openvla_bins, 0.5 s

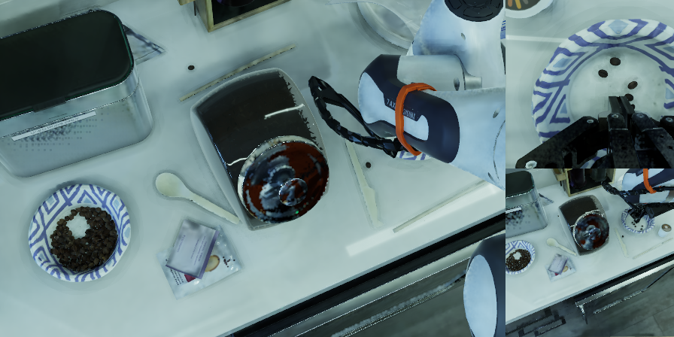R 253 -86 1189, -1 33 94, -89 43 -15, 6. Camera 1118, 0 -33 -94

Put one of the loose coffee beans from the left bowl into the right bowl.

128 128 128 128 128 128 0
